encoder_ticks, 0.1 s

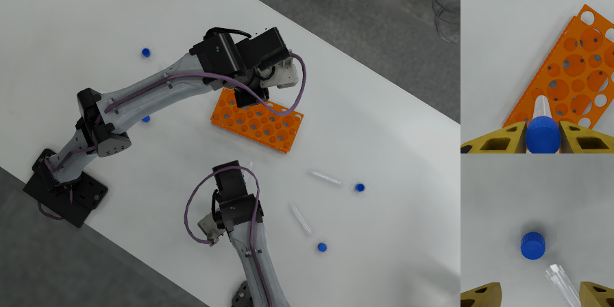R joints 50 96 62 -54 0 -112, 183 -89 54, 0 2 -100, 30 95 2, 51. L joints -33 136 141 -77 7 11, 428 16 160, 19 -27 -94, -70 -71 6, 20. Camera 211 -50 971, 8 5 -100, 55 -84 0
2623,3141,2748,1428,2042,772,51,1678,3590,3650,1168,2126,2172,20

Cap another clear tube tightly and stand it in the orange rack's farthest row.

2620,3141,2748,1409,2049,775,52,1676,3568,3635,1192,2095,2168,8
